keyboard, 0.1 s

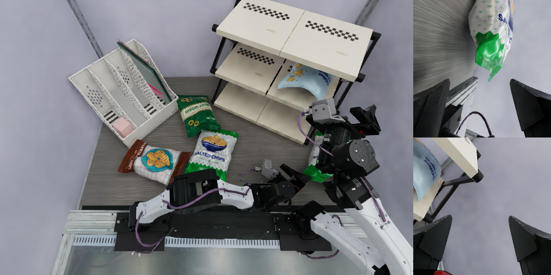R 386 499 358, 41 -16 90, 53 -76 -38, 86. L 341 831 260, 73 36 58, 26 -93 24, 86. Camera 914, -2 87 49, 100 2 0

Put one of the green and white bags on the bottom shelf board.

L> d3 f1 l1
